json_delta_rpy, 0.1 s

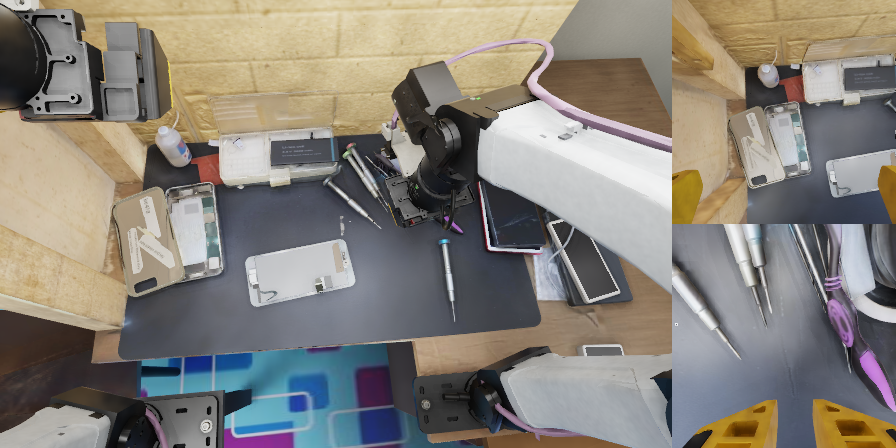R 264 -158 63, 11 1 -99, 25 -97 2, 18. L 279 171 319, 49 0 -87, -2 -100 -1, 94. Camera 52 -4 570, 36 -7 -93, -8 -100 4

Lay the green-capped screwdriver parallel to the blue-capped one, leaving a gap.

{"right": {"position": {"x": 9.0, "y": 4.8, "z": -1.7}, "rotation": {"roll": -0.1, "pitch": 0.0, "yaw": 1.7}}}
